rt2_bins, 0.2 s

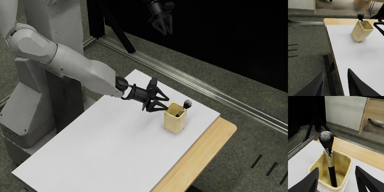R 568 42 151, 81 47 -34, 50 -87 -1, 54. L 357 357 240, 78 -36 -50, -28 -93 23, 36. Base. Camera 1333 -1146 1581, -42 57 -70, 80 59 0

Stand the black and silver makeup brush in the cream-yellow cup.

0 125 131 136 130 126 129 101 128 128 128 128 128 128 152 128 128 128
